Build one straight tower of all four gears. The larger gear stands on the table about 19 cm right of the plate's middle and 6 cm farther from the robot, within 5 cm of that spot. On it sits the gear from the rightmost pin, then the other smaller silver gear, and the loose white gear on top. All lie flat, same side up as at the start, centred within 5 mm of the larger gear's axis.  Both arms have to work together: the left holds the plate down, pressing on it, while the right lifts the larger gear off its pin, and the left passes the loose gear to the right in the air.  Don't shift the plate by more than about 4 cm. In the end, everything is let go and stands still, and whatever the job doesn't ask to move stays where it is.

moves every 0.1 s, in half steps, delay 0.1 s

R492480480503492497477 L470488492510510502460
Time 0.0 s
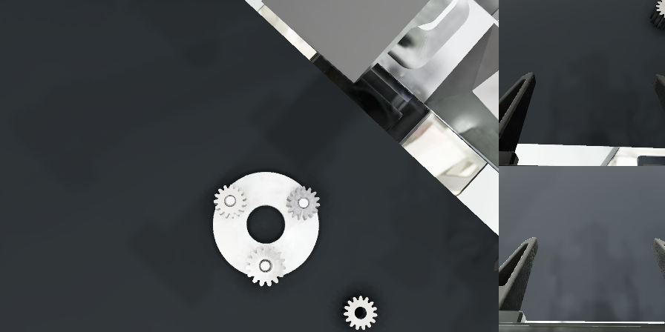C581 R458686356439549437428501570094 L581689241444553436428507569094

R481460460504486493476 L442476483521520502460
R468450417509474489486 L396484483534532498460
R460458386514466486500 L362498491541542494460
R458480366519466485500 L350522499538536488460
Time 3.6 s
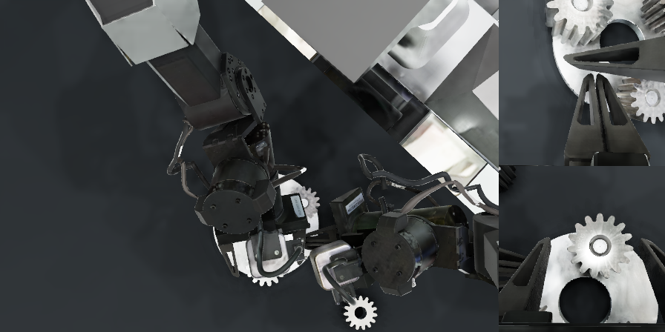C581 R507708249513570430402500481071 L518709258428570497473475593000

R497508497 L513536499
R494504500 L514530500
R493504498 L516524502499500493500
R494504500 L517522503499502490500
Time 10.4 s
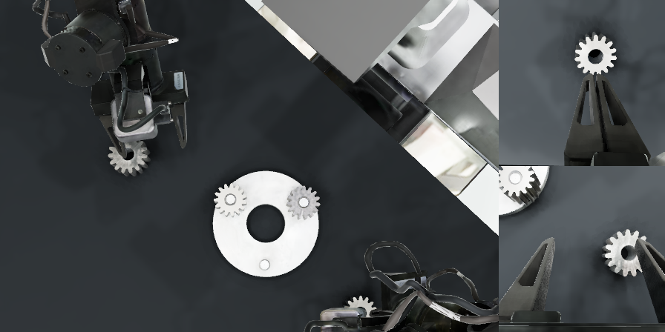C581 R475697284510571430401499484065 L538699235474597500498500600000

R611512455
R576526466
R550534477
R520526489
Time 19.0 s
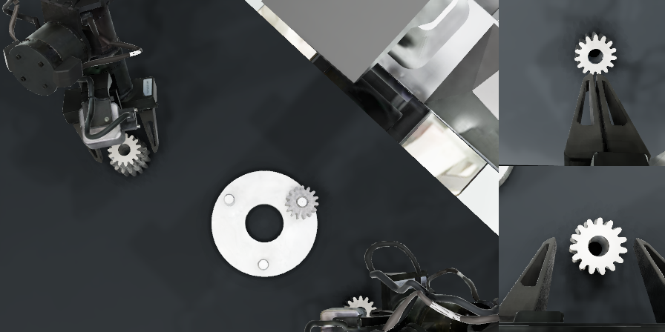C581 R462703286513572432402501482063 L538699235474597500498500600000

R568434507
R613460489496496498500
R625486478
R635506471
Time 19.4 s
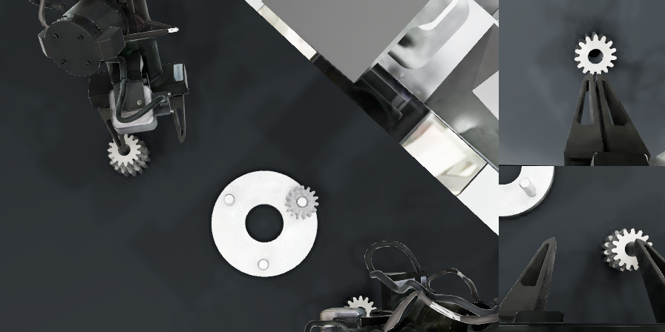C581 R475693286510571430401499484063 L538699235474597500498500600000

R638516471
R638520471501494499500
R637520469
R621526473
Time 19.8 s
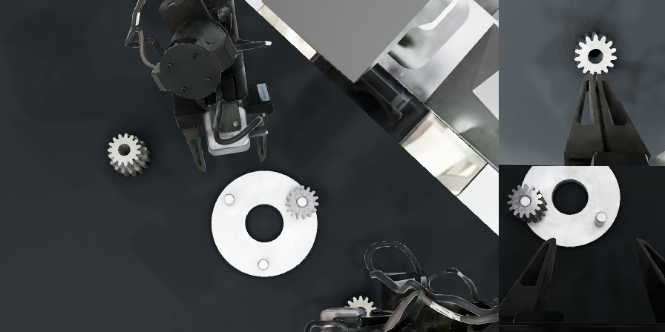C581 R499693280511570429401499484063 L538699235474597500498500600000

R607530476504496499500
R571534482
R546536487
R520526495
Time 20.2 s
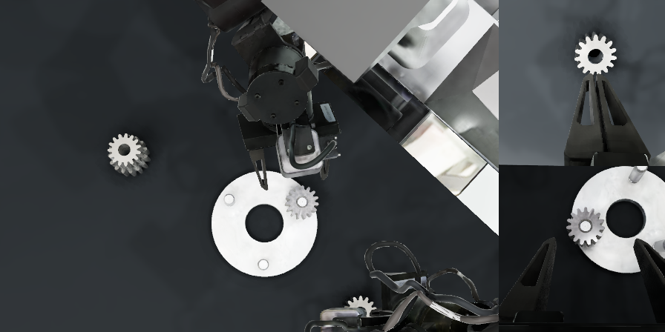C581 R515697275512570430402500483063 L538699235474597500498500600000

R510514499
R506504500
hold
hold
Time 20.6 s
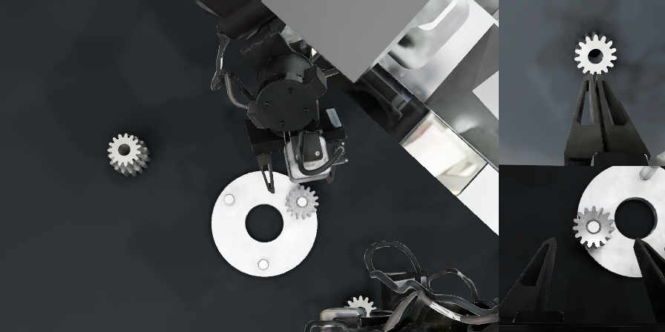C581 R517700275512571431402500482063 L538699235474597500498500600000

R503520489 L500500500500500500540
R505538476 L500500500500500500540
R506550475 L500500500500500500540
R503552477 L500500500500500500532
R505540485 L500500500500500500519
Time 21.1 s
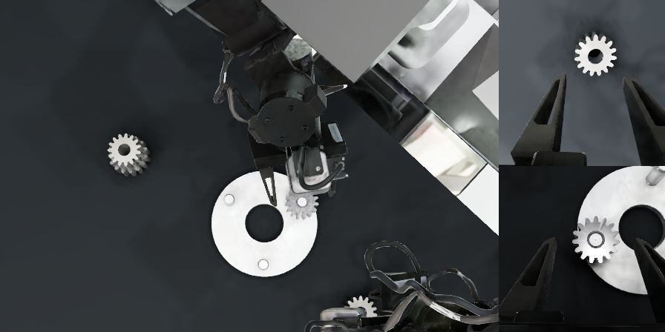C581 R518705271513570430402501483063 L538699235474597500498500600049

R503530489 L500500500500500500508
R502516496
R499508499
hold
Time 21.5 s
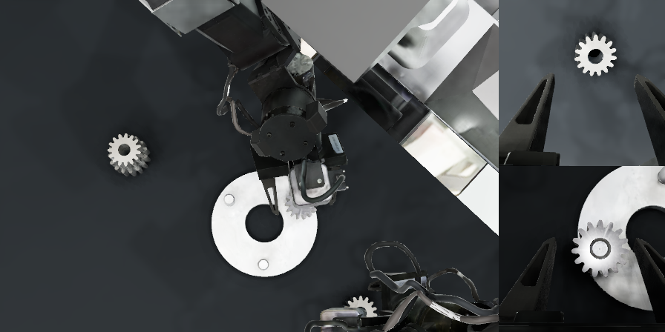C581 R518709269513571430402500483063 L538699235474597500498500600062

hold
R500502500501498501460
R500502500501498501460
R499502499500500500460
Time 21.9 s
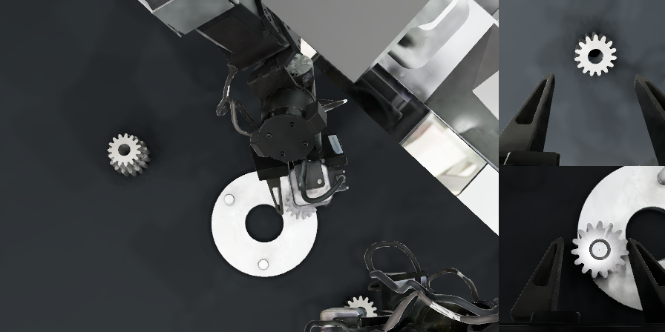C581 R518709269513571430402500482046 L538699235474597500498500600062

R501502501500500500460
R501502501500500500460
R500502500500500500460
R501490499
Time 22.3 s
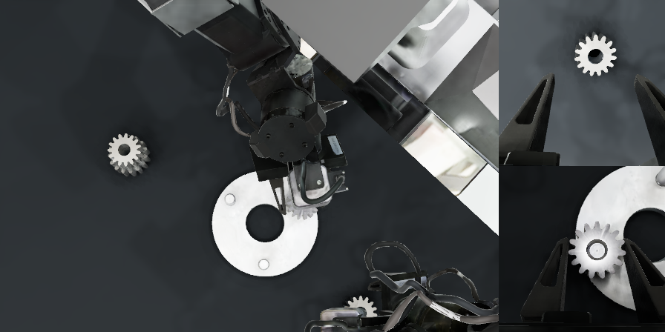C581 R518709268512571430402500482042 L538699235474597500498500600062

R502478496
R503460494
R500448494
R502434490
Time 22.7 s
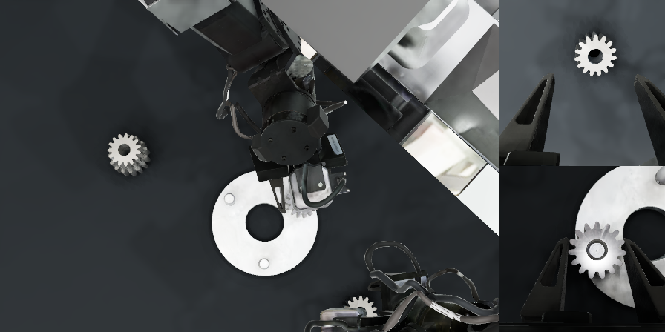C581 R518708269512573433402499481042 L538699235474597500498500600062

R502430490493502496490
R473420498493502496490
R446414507493502498490
R398428512492504497490
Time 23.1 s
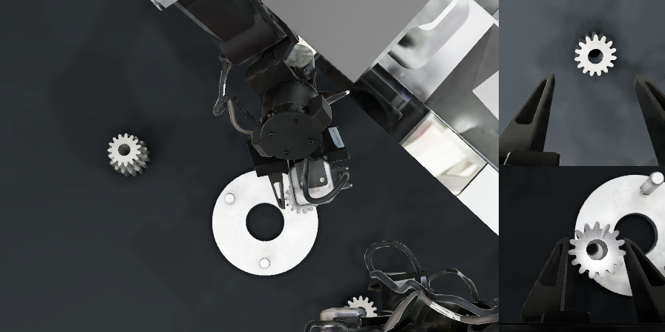C581 R516699270513574434402499480042 L538699235474597500498500600062

R364450514492504497490
R341472519494508500490
R347474522493506498490
R365472518493506498490
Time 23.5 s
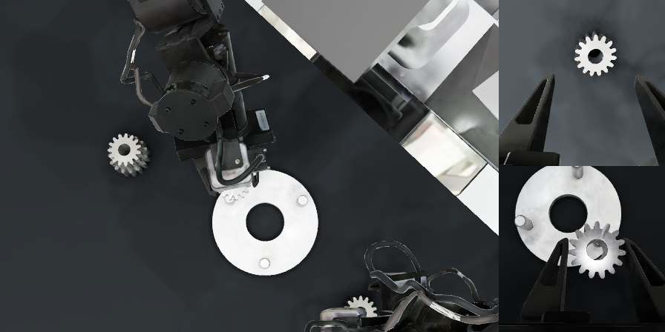C581 R493695274514573433402500479042 L538699235474597500498500600062

R375474517494506500490
R412476509493504501490
R436476503493504501490
R466480499
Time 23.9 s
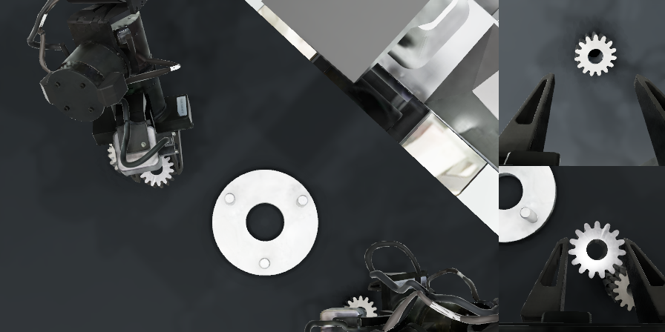C581 R473694277513573433402501481042 L538699235474597500498500600062

R486482497
R496484496
R497484494
R497486494
R497486494
R499488496
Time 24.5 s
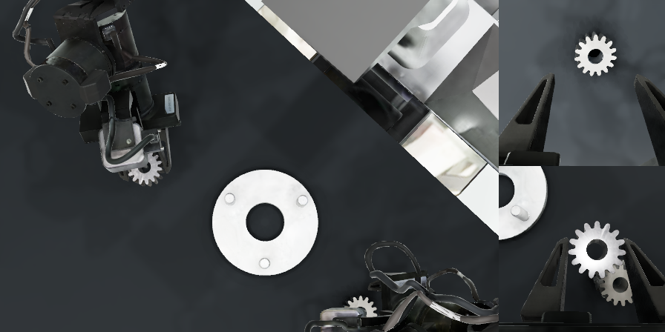C581 R470693277513572432402501482042 L538699235474597500498500600062

R497490497
R499494499
hold
hold
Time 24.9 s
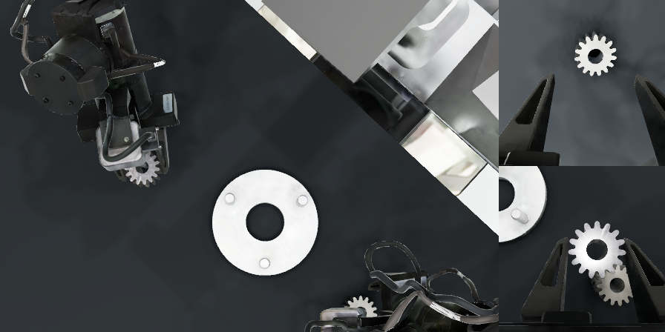C581 R470692277513571431402500482042 L538699235474597500498500600062

hold
R483504517 L493524501
R465508533 L486546505
R454516541 L487562507
R459518539 L493564507
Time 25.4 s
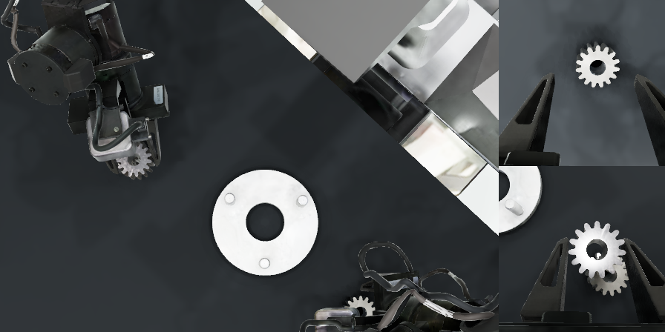C581 R466693280514571431402500481042 L536703235472596499498501600062

R477522525 L498550504
R490524512 L500536503
R500520506 L501520501
R501520504 L500510500
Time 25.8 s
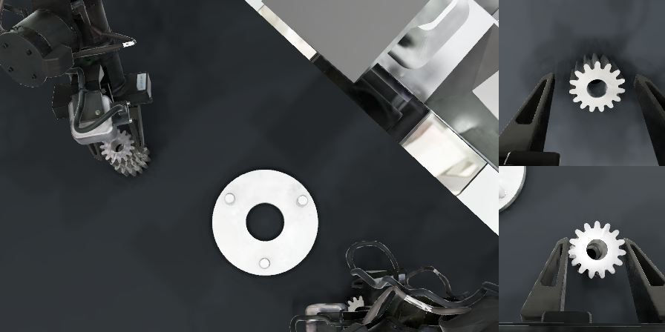C581 R462695284513570430402500482042 L535711236473596499498500600062

R503516503 L501504501
R503510503
R503508503
R503508503
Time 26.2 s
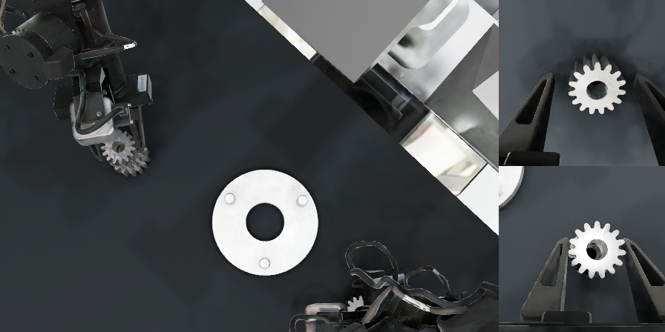C581 R462697284513570430402500482042 L535711236474597499498500600062

R503508503
R503506503
R501504501
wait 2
R501502501500500500522 L500500500500500500460
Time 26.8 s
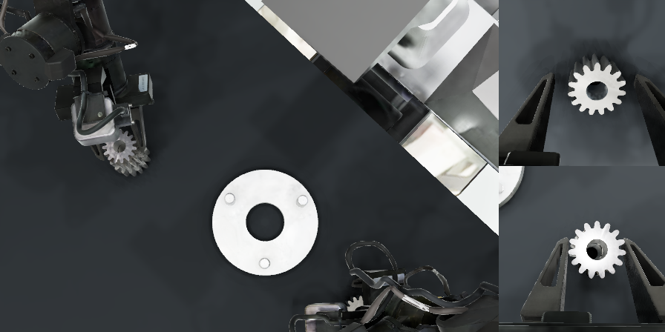C581 R462697284513571430402500482042 L535711236474597500498500600062

R500502503500500500522 L500500500500500500460
R499500501500500500520 L499500499500500500460
L499500499500500500460
L500500500500500500460
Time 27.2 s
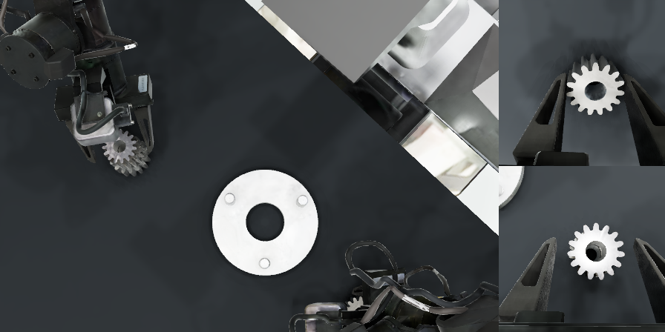C581 R462697284513570430402500482063 L535711236474597500498500600042

L500500500499500499460
hold
R497474520 L500470500
R495448538 L499440499
R523424501477498497500 L467398503498496504490
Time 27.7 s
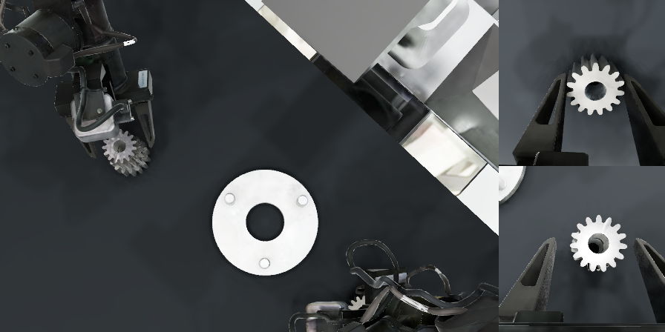C581 R462696287514572432402501481063 L537710237478597501499499600042

R554414452454496492500 L436372506497492508490
R586440416444490487500 L398388517498488513490
R597472402444488487500 L378416525498484510490
R596500403454488486500 L365450535500484506490
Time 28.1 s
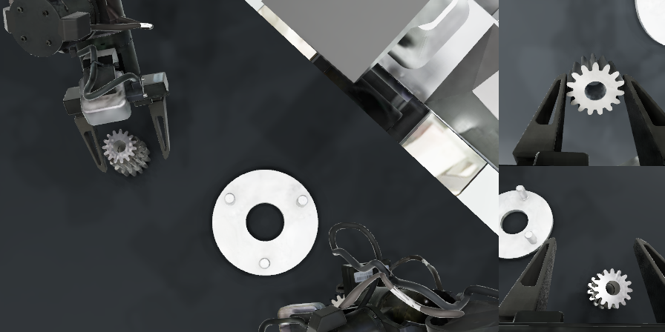C581 R471680276518545413402499480063 L525690238475597497489500599042

R591516413464488488500 L362470540501484501490
R568520435475490491500 L372482536501484501490
R553520455483492494500 L385486535501486501490
R527514477493496496500 L417492526500490500490
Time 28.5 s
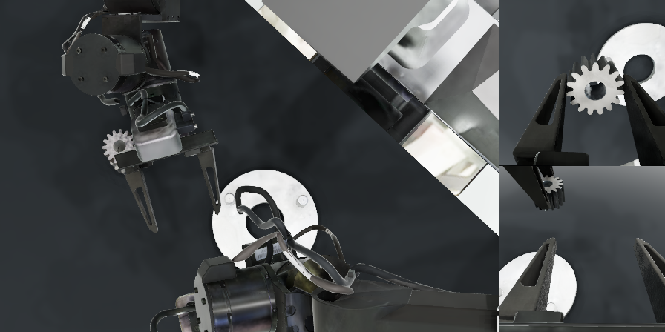C581 R485679261525520405403499474063 L501684244475597494476500597042

R516506490 L439494520
R506502497 L469498511
R504498499 L484496504
R504500499 L496494501
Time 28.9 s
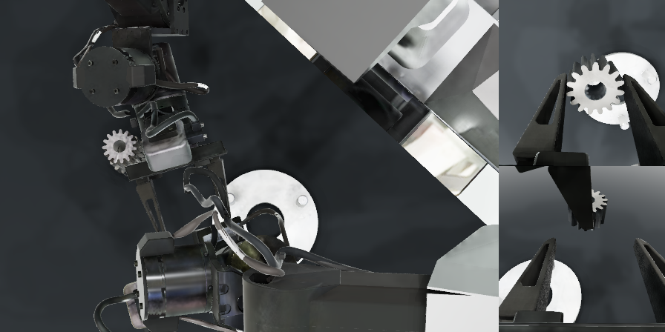C581 R487680259527518405404499473063 L491684247476597494474500597042

R504500499 L497490500
R504500499 L497490500
L497490500
L497492500
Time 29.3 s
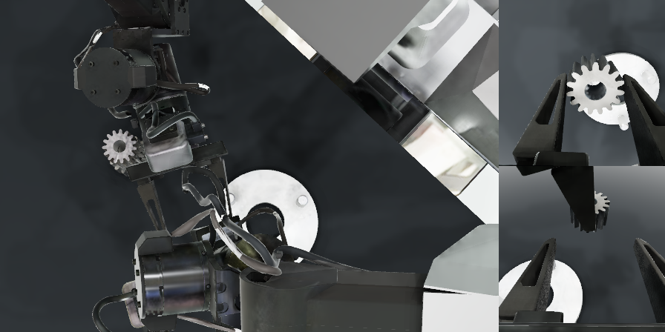C581 R487680259527518405404500473063 L491684247476597494474500597042

L500494500
L501494499
L501496499
hold
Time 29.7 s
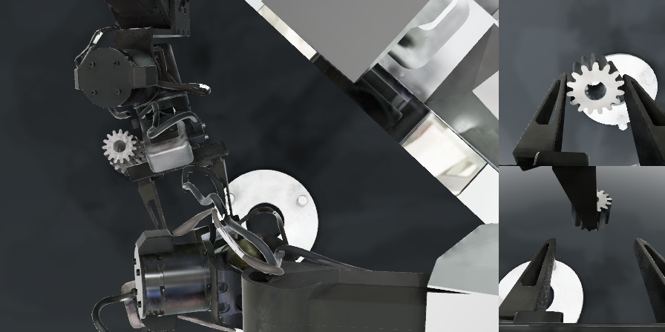C581 R487680259527518405404500472063 L491683247475597494474500596042

hold
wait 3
R508502473
R518506447
R523512434
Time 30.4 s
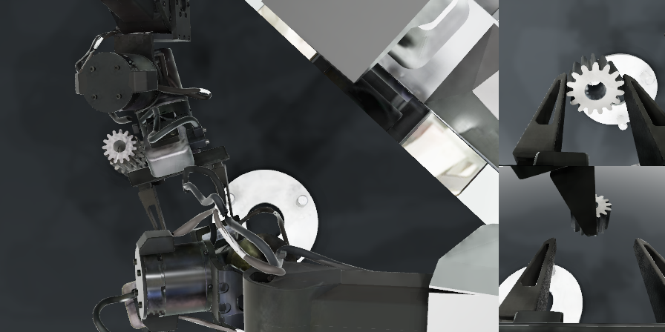C581 R488679256527517405404500473063 L491683247475597494474500596042

R521520435
R515520452
R512516469
R506512486
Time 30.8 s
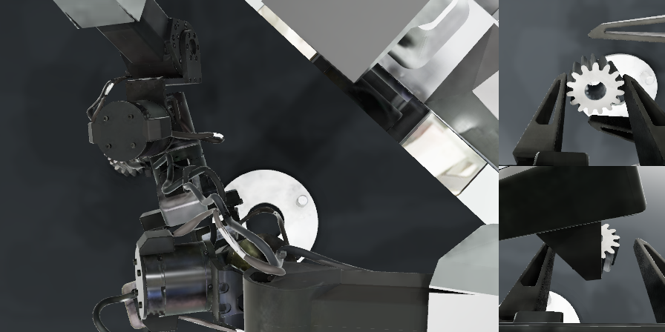C581 R491681245527516405404500472063 L491683247475597494474500596042

R503506494
hold
hold
hold
hold
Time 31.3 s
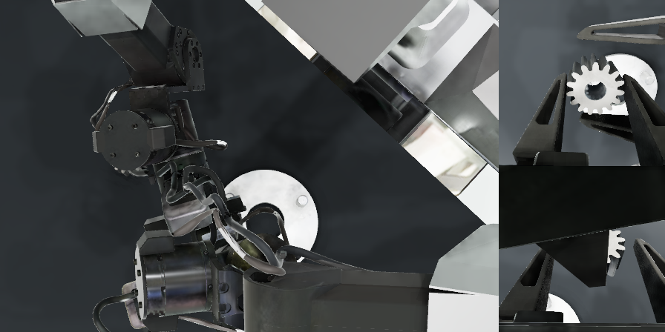C581 R492682244527517405404500472063 L491683247475597494474500596042

hold
hold
R500500500500500500460
R500500500500500500460
R500500500500500500460
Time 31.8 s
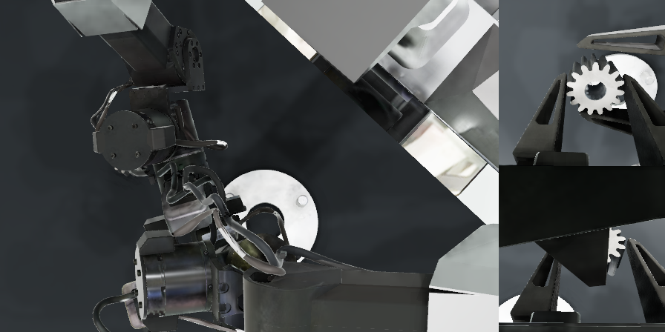C581 R492682244527517405404500472046 L491683247475597494474500596042

R497500500500500500460
R497500500500500500460
R500500500500500500460
hold
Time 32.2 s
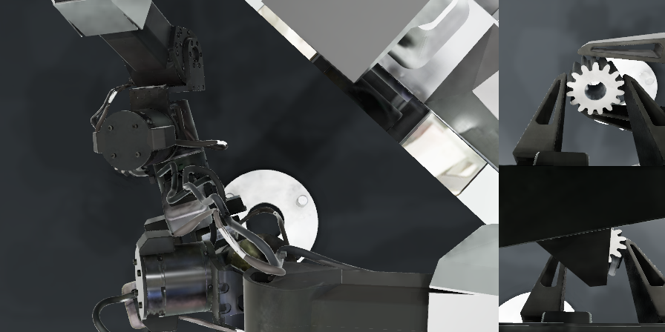C581 R492682244527517405404500472042 L491683247475597494474500596042

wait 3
L500500500500498500516
L500500500500498500516
L500500500500498500514
R497494500
R496490498
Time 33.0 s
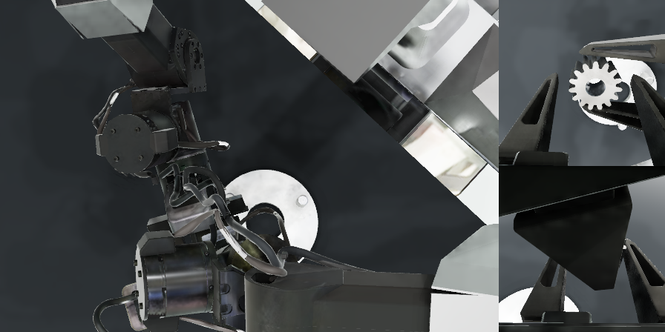C581 R493684244528520406404501472042 L491682247475597493473499596056

R496492498
R497492500
R499492499 L506482503522500506500
R499494499 L510460504546500514500
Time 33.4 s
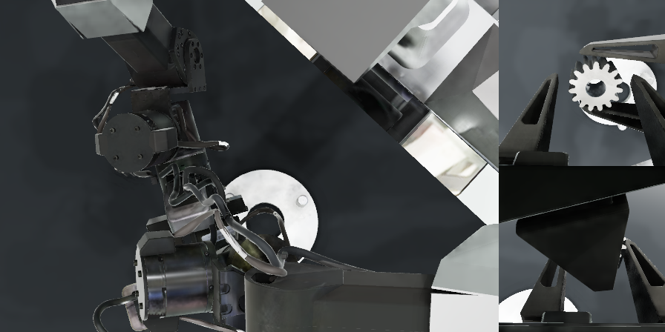C581 R492683244528519406404501472042 L491682248474597496473497596056

L537440478544498514500
L562432463531498512500
R481502524 L582452452514498506500
R463502549500498500490 L590470444
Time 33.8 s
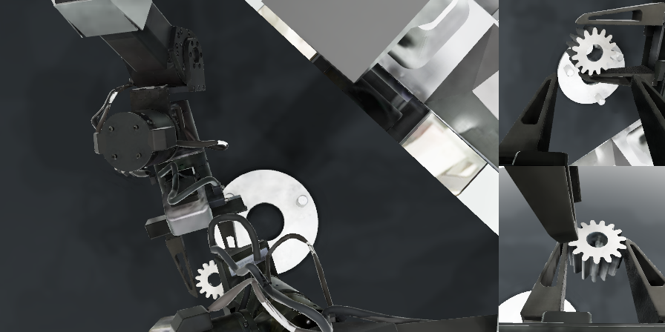C581 R492682245528518406404500472042 L498674245468592521475470592057

R434498582500496500490 L575484457
R418492603499494501490 L557488467
R408488612499496501490 L529492484
R408486612499498501490 L513496493
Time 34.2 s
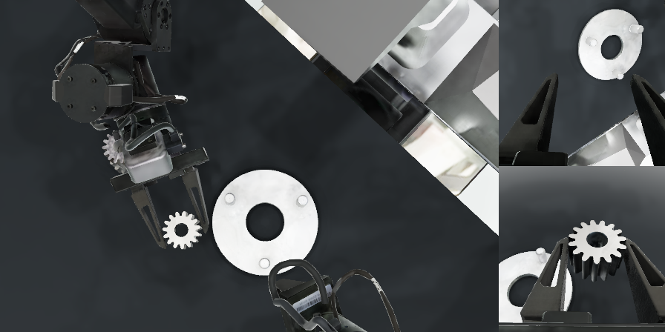C581 R481684260533518407406501467042 L511671238467592522474469592057

R420488601499498501490
R428490590499498501490
R449494565
R464498546500500500490
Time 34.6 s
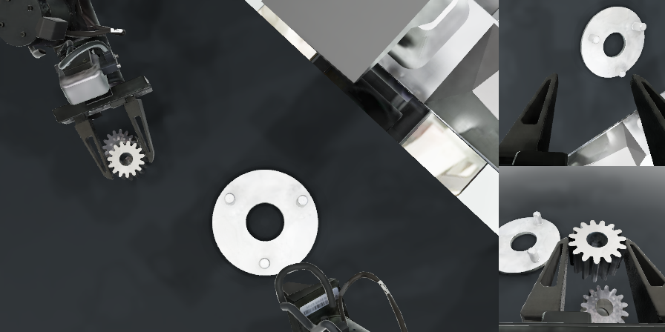C581 R466683279535518408407500464042 L512671238467592521474469591057

R485498522
R496500510
hold
hold
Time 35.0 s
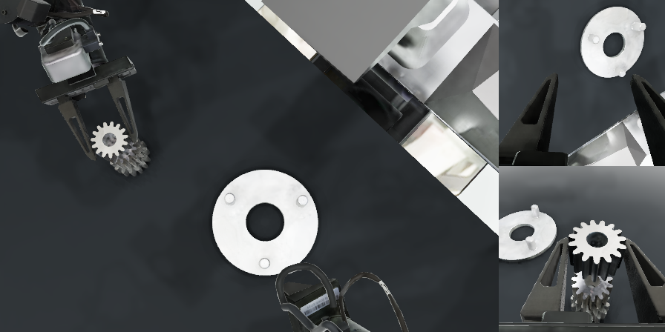C581 R463682283536517408407500464042 L512671238467592521474469592057

hold
R500520503
R500540503
R500550503
R503550503507500496490
R503534503
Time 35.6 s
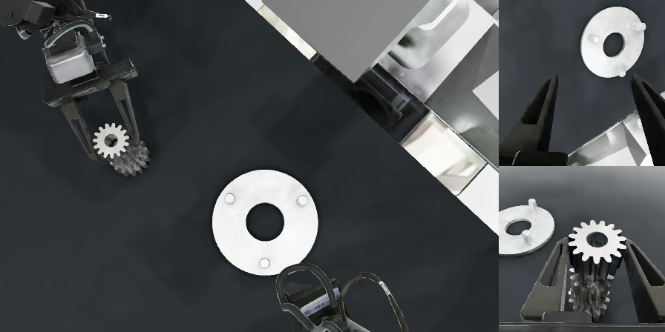C581 R463687283536516408407499464042 L512671238467592521474469592057

R501524501
R501516501
R501510501
R501506501
